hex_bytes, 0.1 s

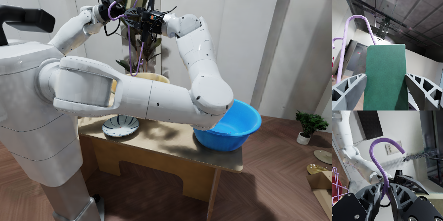R -146 54 778, -92 -14 36, 24 -93 27, 14. L -129 -3 852, 87 -33 -37, -48 -34 -81, 58. Camera 637, 0 51 86, 100 0 0

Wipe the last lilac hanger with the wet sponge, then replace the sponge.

800800800800800800FFF8757CC8407ED7F07E9C86
